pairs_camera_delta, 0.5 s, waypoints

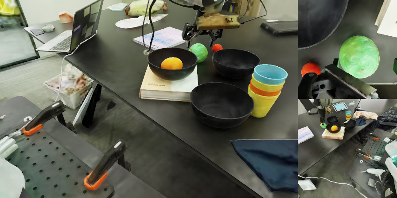R 204 -216 847, -1 59 81, -100 7 -6, 89. Camera 410, -3 -80 -60

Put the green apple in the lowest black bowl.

position x=+6 y=+23 z=+37 rotation rx=+0.0 ry=+0.5 rz=-0.6 grip=-1
